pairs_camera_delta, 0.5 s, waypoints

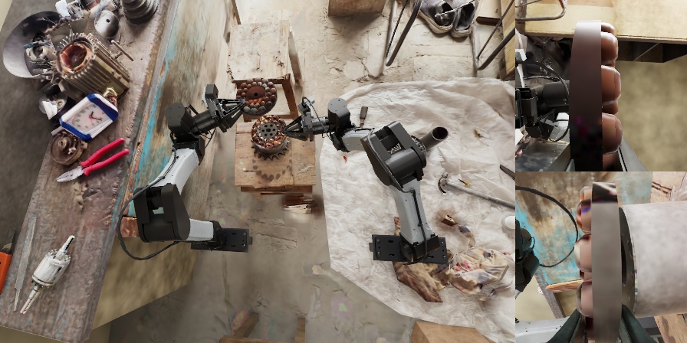R 100 -140 914, -97 13 21, 24 30 93, 22. L -46 -195 774, 91 -40 -5, -18 -29 -94, 22. Camera 945, -18 -26 -95

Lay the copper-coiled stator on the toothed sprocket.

R: position x=+9 y=+9 z=+19 rotation rx=-2.0 ry=+1.3 rz=+0.3 grip=+42 | L: grip=-22
